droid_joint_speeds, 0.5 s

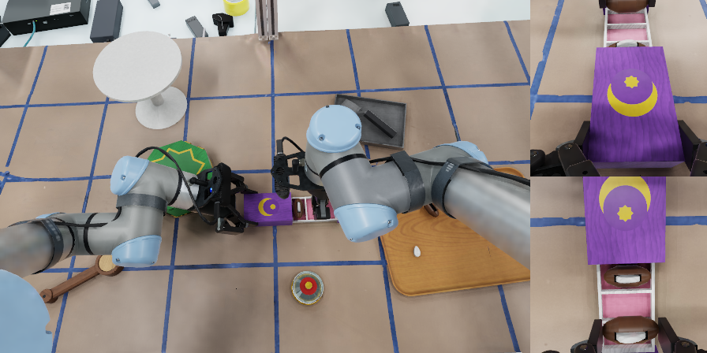R joints 107 -76 117 -131 -90 -74, 443 -101 63, -1 0 -100, 100 1 -1, 49. L joints -91 -112 -131 -25 45 87, 440 44 29, 0 -71 -71, -100 -1 0, 71. Camera 180 -19 796, 41 4 -91, -2 -100 -5

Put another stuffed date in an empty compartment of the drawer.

[0.01, 0.11, 0.04, -0.15, 0.00, 0.01, 0.44, 0.00, 0.00, 0.00, 0.00, 0.00, 0.00, 0.41]
